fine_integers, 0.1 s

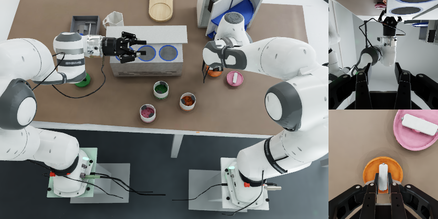R 471 -248 36, 1 0 -100, -99 -10 -1, 19. L 416 81 244, 6 -100 -3, 100 6 -1, 48. Camera -187 -27 1094, 37 1 -93, 6 -100 1
47143,-24793,3609,-23327,21010,-84,1950,41610,8116,24444,11856,12648,-11570,4816

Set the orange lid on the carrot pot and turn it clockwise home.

46832,-24795,4126,-23450,20957,13,4,42415,7816,25043,11500,12407,-11550,4778
